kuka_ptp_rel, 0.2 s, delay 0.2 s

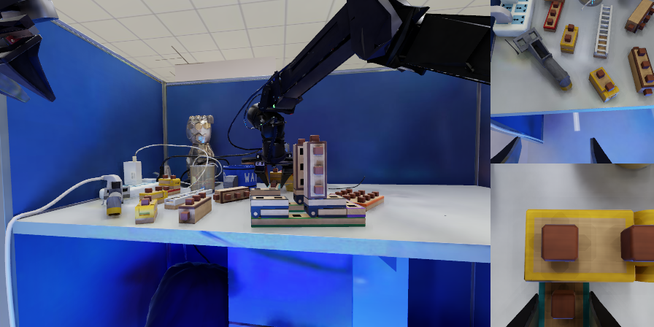R joints 25 147 134 -50 17 30, 566 -99 38, 48 -8 -87, -17 -99 0, 31. L joints -2 44 45 -40 8 8, 263 275 212, 75 -17 -64, -22 -98 0, 45. Camera -54 -23 124, 100 1 -4, 1 -100 -1

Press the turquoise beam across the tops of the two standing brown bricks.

R: PTP_REL {A1 0.03, A2 -0.04, A3 -0.13, A4 0.07, A5 0.01, A6 0.03}
R: GRIP(17.9)
L: GRIP(45.8)
